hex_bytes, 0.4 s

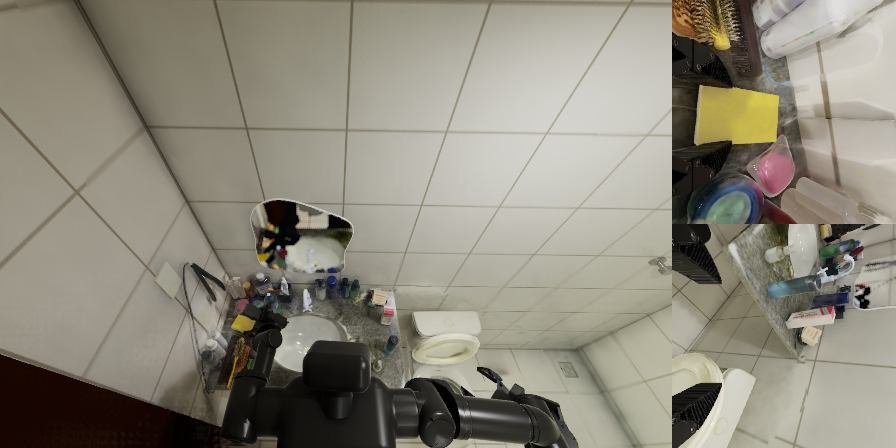R 541 1186 267, -55 44 71, 79 0 61, 105. L -411 1288 507, -67 72 17, 25 0 97, 62. Camera 1309, 1 73 68, 100 -1 0

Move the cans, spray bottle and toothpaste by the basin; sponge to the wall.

8008008008008008000007FC801803800800800473
